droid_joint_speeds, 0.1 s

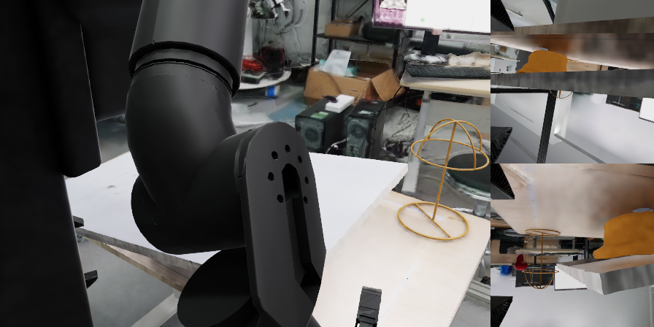R joints 43 -22 -18 -61 95 -31 -73, 125 -390 93, 95 29 -8, 7 2 100, 108. L joints 40 5 -3 -53 62 14 -88, 20 102 52, 84 -53 7, 3 18 98, 108. Camera -393 -552 589, 72 54 -45, 60 -80 0

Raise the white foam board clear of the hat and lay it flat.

[0.00, 0.00, 0.00, 0.00, 0.00, 0.00, 0.00, 0.00, -0.01, -0.02, -0.02, -0.04, 0.02, 0.00, 0.02, 0.03]
